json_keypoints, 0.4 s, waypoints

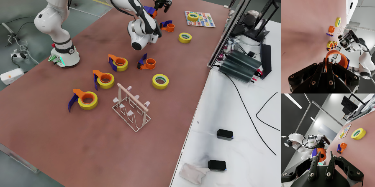R 462 -17 228, -3 100 -1, 58 1 -82, 41. L 382 98 209, -10 -91 -41, 33 -42 84, 8. Camera 851 -1134 873, -22 55 -80, 89 45 6
{"right": {"points": [465.8, -137.3, 228.2, 444.5, -17.8, 252.6, 479.9, -17.0, 202.4]}, "left": {"points": [394.0, 206.6, 258.1, 386.4, 92.0, 220.6, 377.1, 103.7, 197.1]}}

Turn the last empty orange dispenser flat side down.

{"right": {"points": [465.7, -137.4, 228.2, 444.4, -17.8, 252.8, 479.9, -17.1, 202.3]}, "left": {"points": [406.1, 193.5, 238.9, 418.0, 73.7, 242.4, 401.5, 73.5, 230.2]}}
